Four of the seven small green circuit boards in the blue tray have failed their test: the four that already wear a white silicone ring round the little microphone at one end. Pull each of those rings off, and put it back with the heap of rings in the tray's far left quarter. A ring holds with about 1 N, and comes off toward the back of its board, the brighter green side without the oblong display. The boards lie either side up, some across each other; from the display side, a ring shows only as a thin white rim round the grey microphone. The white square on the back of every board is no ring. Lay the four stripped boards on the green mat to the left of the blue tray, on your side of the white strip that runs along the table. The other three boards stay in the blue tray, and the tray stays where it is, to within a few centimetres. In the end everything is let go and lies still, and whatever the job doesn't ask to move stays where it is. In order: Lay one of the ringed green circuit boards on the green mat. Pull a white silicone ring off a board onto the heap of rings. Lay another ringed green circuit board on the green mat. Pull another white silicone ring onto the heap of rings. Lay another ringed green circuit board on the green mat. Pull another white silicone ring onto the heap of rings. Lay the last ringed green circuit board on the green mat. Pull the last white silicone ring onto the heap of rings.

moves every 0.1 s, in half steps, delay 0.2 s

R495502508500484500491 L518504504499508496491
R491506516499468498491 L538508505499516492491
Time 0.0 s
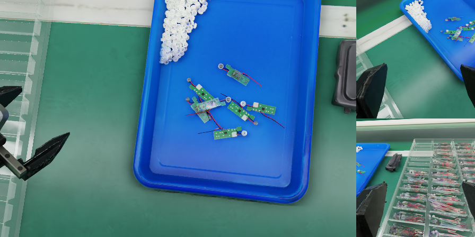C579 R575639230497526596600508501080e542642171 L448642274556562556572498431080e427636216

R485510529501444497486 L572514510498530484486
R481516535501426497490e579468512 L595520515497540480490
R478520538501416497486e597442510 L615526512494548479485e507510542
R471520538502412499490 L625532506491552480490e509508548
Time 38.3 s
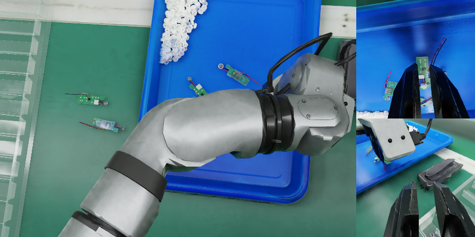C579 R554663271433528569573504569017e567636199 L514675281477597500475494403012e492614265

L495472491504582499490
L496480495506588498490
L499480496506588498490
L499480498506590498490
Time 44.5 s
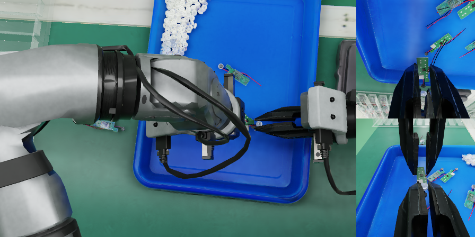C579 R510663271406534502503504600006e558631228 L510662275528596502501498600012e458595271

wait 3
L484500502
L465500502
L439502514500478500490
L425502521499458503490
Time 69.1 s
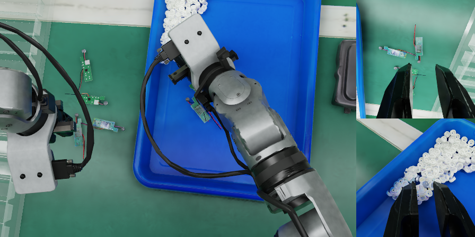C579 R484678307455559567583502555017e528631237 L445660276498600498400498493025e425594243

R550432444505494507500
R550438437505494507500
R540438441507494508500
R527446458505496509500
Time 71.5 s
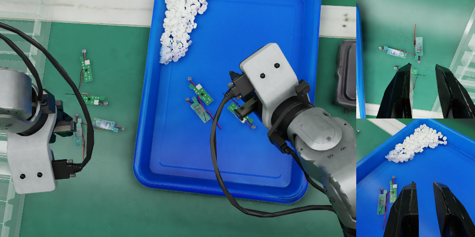C579 R504663293452557567582503557017e549639226 L445660276498600498400498493025e425594243

hold
hold
hold
hold
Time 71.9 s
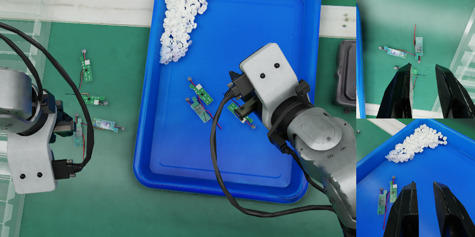C579 R504663293452557567582503557017e549639226 L445660276498600498400498493025e425594243

done
